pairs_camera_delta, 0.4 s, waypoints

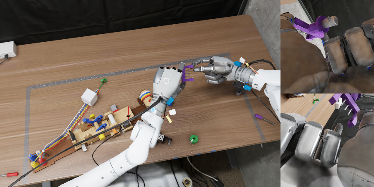R 205 -93 1001, -96 27 -4, 12 29 -95, 32, tips -63 -142 233, -60 -184 233, -30 -145 134, -9 -147 131, 10 -153 122. L 154 -72 1003, 29 -26 92, -8 -97 -25, 58, tips -68 135 226, -68 206 227, -30 153 127, -9 155 123, 10 161 115. Camera 1131, 0 -47 -88

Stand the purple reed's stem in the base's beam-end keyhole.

R: position x=-1 y=+2 z=+2 rotation rx=-0.4 ry=+0.0 rz=-0.1 grip=-1 middle middle_x=+0 middle_y=+0 middle_z=+0 ring ring_x=+0 ring_y=+0 ring_z=+0 | L: position x=+0 y=+0 z=+0 grip=-44 index index_x=+0 index_y=+0 index_z=+0 ring ring_x=+0 ring_y=+0 ring_z=+0
